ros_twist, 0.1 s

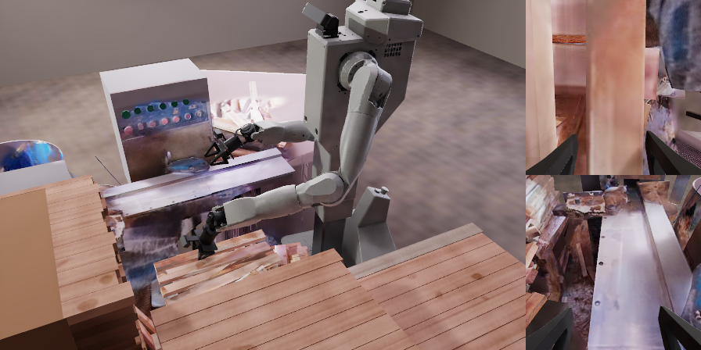R 575 -68 150, 91 13 -40, 15 -99 0, 67. L 706 256 -77, 40 -18 -90, 15 -95 26, 52. Base. Head 3 58. Camera 860 1639 1240, -24 -79 -56, -96 29 0

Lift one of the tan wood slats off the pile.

right_twist: {linear: {x: 0.000, y: 0.000, z: 0.000}, angular: {x: 0.00, y: 0.00, z: 0.00}}
right_gripper: {position: 0.068}
left_twist: {linear: {x: 0.007, y: -0.008, z: -0.015}, angular: {x: 0.00, y: 0.00, z: 0.00}}
left_gripper: {position: 0.053}
cmd_vel: {linear: {x: 0.000, y: 0.000}, angular: {z: 0.00}}
head: {pan: 0.00, tilt: 0.00}
